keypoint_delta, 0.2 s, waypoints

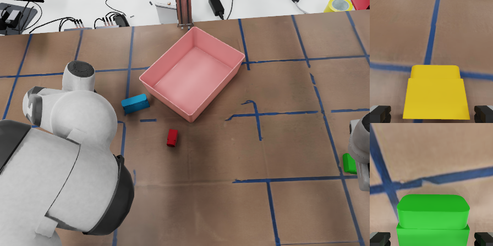R 508 766 200, 35 93 -7, 15 2 99, 77. L -457 764 391, -49 87 -7, -15 0 99, 78. Camera 804, -5 91 42, 100 6 0

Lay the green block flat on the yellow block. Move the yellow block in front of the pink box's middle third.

R501513500495503497497501506 L495517503500500500500500500
